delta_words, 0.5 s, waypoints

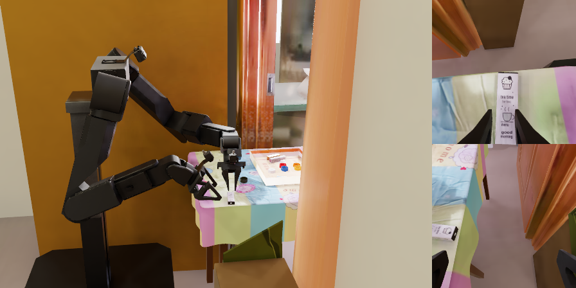R -1 689 1440, 82 56 12, 14 0 -99, 99. L 58 747 1584, 2 81 -58, -100 0 -4, 21. Camera 791, 0 34 94, 100 0 0

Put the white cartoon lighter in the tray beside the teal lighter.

R right 0 L left 1 down 3 near 4 cw 1 open 23
